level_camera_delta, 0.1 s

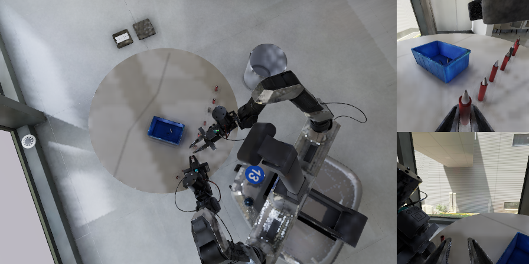R -17 939 111, -81 23 -54, -56 0 83, 21. L -23 1026 79, -26 60 76, 94 -1 33, 10. Camera 1508, 0 98 19, 100 0 0

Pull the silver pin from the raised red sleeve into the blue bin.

R498503498499497501499 L494484502500507501490
